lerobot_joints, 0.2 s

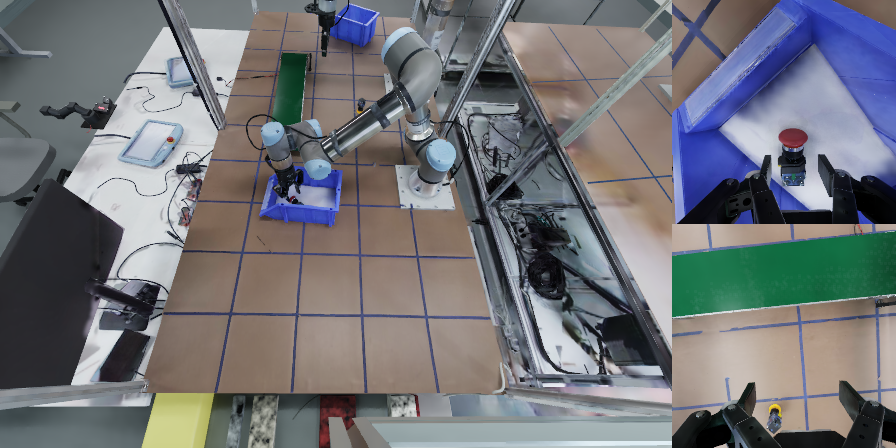R joints 94 -92 99 -102 -91 7, 483 -208 288, 5 -1 -100, -6 -100 0, 87. L joints -70 -116 -95 -63 99 65, 597 494 88, -12 12 -98, -70 -72 0, 54. Camera 446 1133 1019, -3 -48 -88, -100 -1 4
{"right_j1.pos": 94.2, "right_j2.pos": -91.9, "right_j3.pos": 99.4, "right_j4.pos": -102.0, "right_j5.pos": -91.0, "right_j6.pos": 7.5, "right_grip.pos": 100, "left_j1.pos": -70.2, "left_j2.pos": -115.9, "left_j3.pos": -94.8, "left_j4.pos": -62.8, "left_j5.pos": 98.7, "left_j6.pos": 65.2, "left_grip.pos": 61}

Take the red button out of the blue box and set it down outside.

{"right_j1.pos": 94.2, "right_j2.pos": -91.9, "right_j3.pos": 99.4, "right_j4.pos": -102.0, "right_j5.pos": -91.0, "right_j6.pos": 7.5, "right_grip.pos": 100, "left_j1.pos": -70.1, "left_j2.pos": -116.0, "left_j3.pos": -95.0, "left_j4.pos": -62.6, "left_j5.pos": 98.7, "left_j6.pos": 65.3, "left_grip.pos": 61}
